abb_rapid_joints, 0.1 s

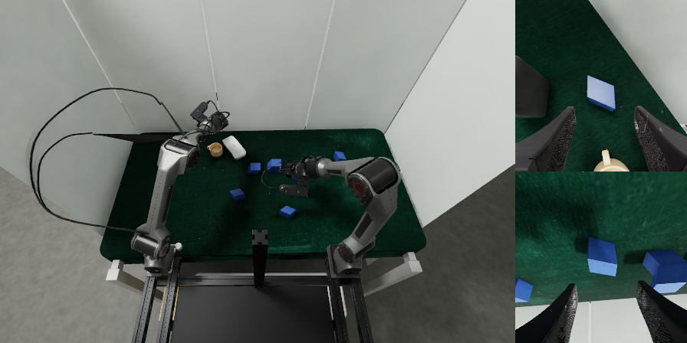R joints 33 98 -43 -52 24 -97, 326 -178 89, 50 -4 -86, 8 100 0, 60. L joints -21 140 -110 45 65 -101, 523 254 86, 31 57 -76, 88 -47 1, 59. Camera -242 -12 941, 56 0 -83, 0 -100 0
T_ROB_R: MoveAbsJ [33.3,98.0,-42.8,-52.3,23.8,-97.2], vmax, fine, tool0;
T_ROB_R: g_MoveTo 60.0;
T_ROB_L: MoveAbsJ [-21.1,139.8,-110.3,44.8,65.4,-101.1], vmax, fine, tool0;
T_ROB_L: g_MoveTo 59.1;

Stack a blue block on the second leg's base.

T_ROB_R: MoveAbsJ [32.1,101.4,-42.4,-59.9,21.1,-90.0], vmax, fine, tool0;
T_ROB_R: g_MoveTo 60.3;
T_ROB_L: MoveAbsJ [-21.1,139.8,-110.3,44.8,65.4,-101.0], vmax, fine, tool0;
T_ROB_L: g_MoveTo 59.6;
